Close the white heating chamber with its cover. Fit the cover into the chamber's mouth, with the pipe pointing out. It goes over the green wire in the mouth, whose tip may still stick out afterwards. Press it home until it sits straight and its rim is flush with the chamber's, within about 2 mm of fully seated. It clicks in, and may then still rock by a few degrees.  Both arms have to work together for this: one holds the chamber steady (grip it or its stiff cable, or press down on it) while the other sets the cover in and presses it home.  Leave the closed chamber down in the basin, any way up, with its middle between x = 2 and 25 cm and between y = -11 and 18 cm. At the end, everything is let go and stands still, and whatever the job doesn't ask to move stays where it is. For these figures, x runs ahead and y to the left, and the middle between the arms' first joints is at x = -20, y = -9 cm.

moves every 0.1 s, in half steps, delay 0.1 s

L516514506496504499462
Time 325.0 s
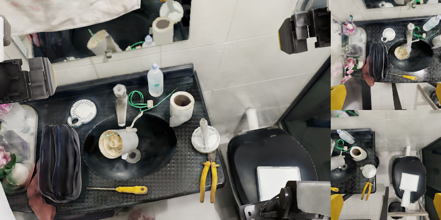C565 R568621345488588546598503519094 L435620319491587548598500519094

L532528509494506498462
L548546515489510498482
L554550519489510498500
L554548519491508499500
L554550519491508499500
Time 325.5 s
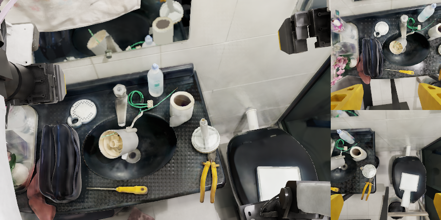C565 R568621345488588546598503519094 L443628321496591542599499511057

L554552519489506498500
L556554520487508498500
L539540517491504499500
L539542517491504499500
L544546520491506499500
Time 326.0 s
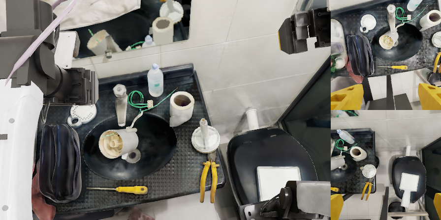C565 R568621345488588546598503519094 L455638324501594535600498503057

L557556523487508498500
L539544517489506498500
L541544515491506499500
L548544518491506499500
L562556522488510497500
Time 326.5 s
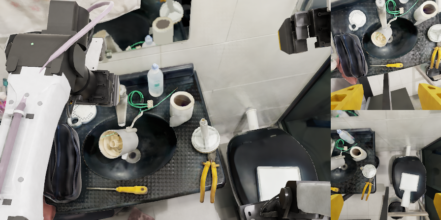C565 R568621345488588546598503519094 L464647328504596528600497496057

L544546517489506498500
L542544516489506498500
L551546517491508496500
L562556522488512497500
L546544514491508496500
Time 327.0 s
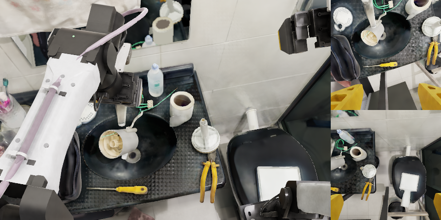C565 R568621345488588545598503519094 L475657332506598520599496489057

L548544515491508496500
L554544519490508493500
L568556521487512494500
L554538519490508493500
L557528526496508492500
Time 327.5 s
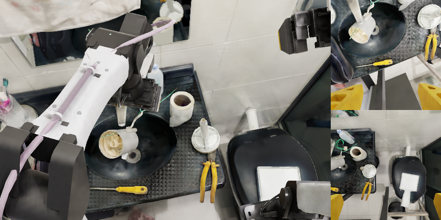C565 R568621345488588545598503519094 L484670333506599508598495482057

L565524536498510489500
L575536538495512489500
L559528530495510489500
L559528530495508489500
L568528535495510489500
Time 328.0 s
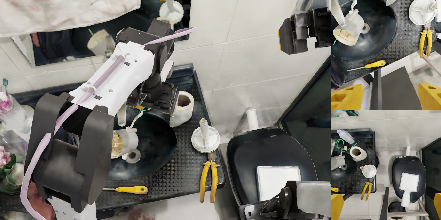C565 R568621345488588545598503519094 L494679336508600499597492476057

L578538538493512488500
L563530528495510489500
L562530527494510491500
L567530533495510489500
L576542534492514490500
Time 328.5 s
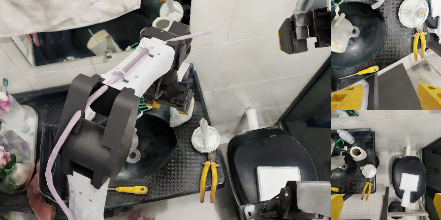C565 R568621345488588545598503519094 L504688340510599493595489471057

L559534520492510490500
L557538519492510490500
L561538524494512491500
L569548527492512490500
L561556517493512493500
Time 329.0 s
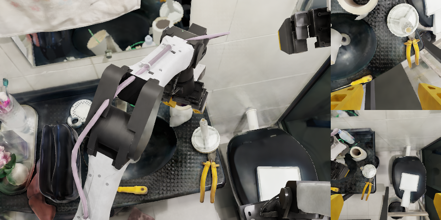C565 R568621345488588545598503519094 L514698345511598487593485466057

L549552513496508492500
L541540515498506492500
L536528519501504491500
L533522519503504492500
L531514515503504492500
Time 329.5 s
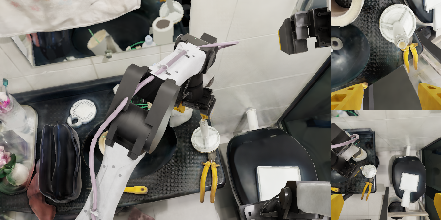C565 R568621345488588545598503519094 L520708346510598481592483464057

L527514513503502492500
L526514515503502492500
L526516515503502492500
L526516512503502492500
L526516512503502492500
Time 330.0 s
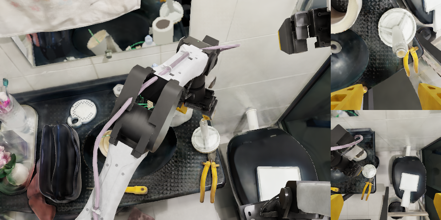C565 R568621345488588545598503519094 L522711346511598482591483463057

L526512512502500494500
L522510510502500494500
L522504510502500494500
L519500511502500494500
L519500511502500494500
